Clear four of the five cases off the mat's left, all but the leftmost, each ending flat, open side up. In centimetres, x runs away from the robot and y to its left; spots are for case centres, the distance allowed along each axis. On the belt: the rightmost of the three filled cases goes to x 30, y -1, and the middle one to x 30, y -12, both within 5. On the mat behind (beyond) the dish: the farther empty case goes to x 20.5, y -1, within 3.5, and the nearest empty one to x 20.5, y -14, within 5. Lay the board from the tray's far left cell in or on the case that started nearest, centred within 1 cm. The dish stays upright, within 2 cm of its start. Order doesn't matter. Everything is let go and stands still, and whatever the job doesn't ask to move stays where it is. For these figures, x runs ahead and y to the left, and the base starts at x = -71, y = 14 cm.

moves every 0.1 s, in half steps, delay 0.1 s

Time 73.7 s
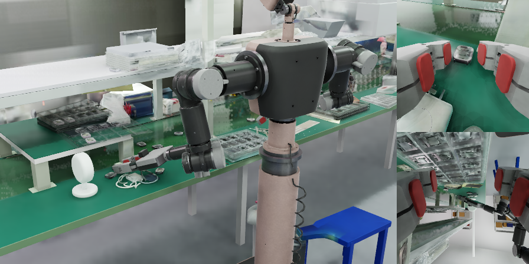C520 R581686780426559467541501409105e665645758 L412710716419538544548500588050e493660611 E500554

L489500505
L491502499500500500484
L495502494500498500482
L499502494500498500506
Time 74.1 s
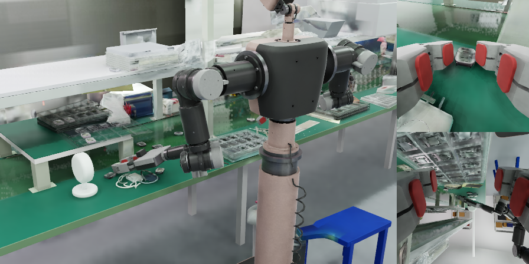C520 R581686780426559467541501409105e665645758 L411710716418538544548500588032e492660612 E500554

hold
L500500500500500500509
hold
hold
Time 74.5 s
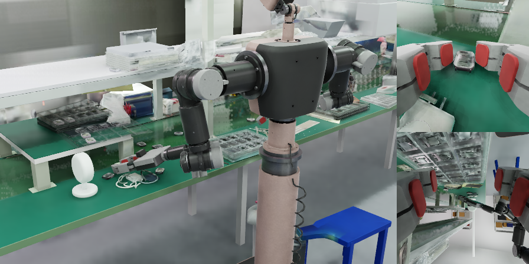C520 R581686780426559467541501409105e665645758 L410710716418538544547500588032e492660611 E500554

hold
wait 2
L512476494
L524452487
L519472491
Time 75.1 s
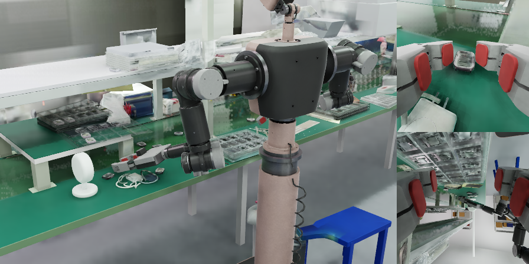C520 R581686780426559468541501409105e665645758 L412705714418538544547500588032e493660610 E500554

L505496496
hold
hold
hold
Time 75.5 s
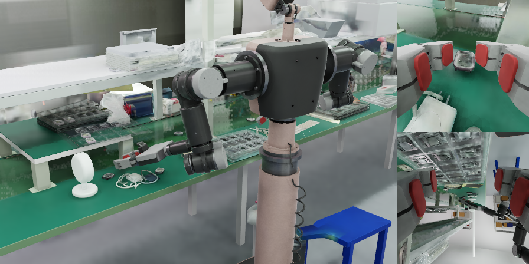C520 R581686780426559467541501409105e665645758 L413704714418538544547500588032e495660609 E500554

hold
L518498513500506500500
L535496527498512499500
L558492543498518499500
L571488553500522500500
L585488563498528499500
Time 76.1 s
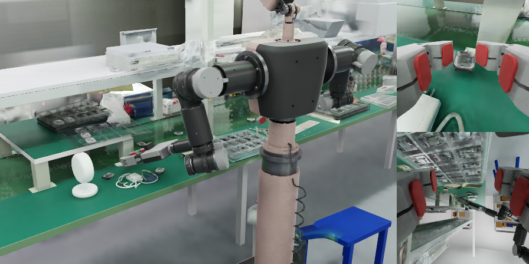C520 R581686780426559467541501409105e665645758 L424703722424539553557500582032e496660608 E500554

L597486571498530499500
L599484575500530497500
L596484578500532497500
L588488590500532497500
